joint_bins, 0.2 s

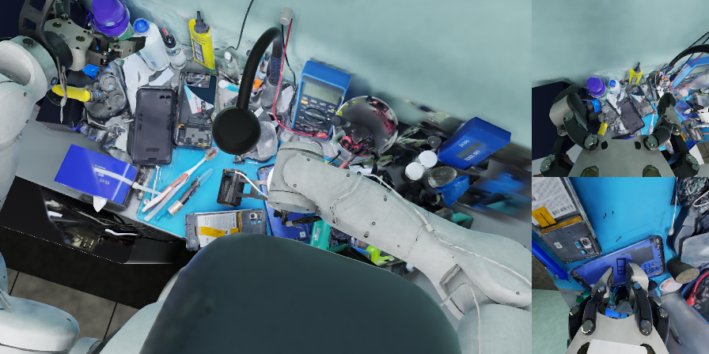R joints -23 -75 -1 -91 -33 -16 80, 312 27 23, -2 9 -100, 99 11 -1, 21. L joints 82 -50 -112 -126 36 -2 -73, 460 354 317, 81 -19 -56, -24 -97 -1, 120. Camera 174 16 1004, 17 5 -98, 29 -96 0

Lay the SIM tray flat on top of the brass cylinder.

129 127 125 130 128 129 125 40 128 128 128 128 128 128 128 255
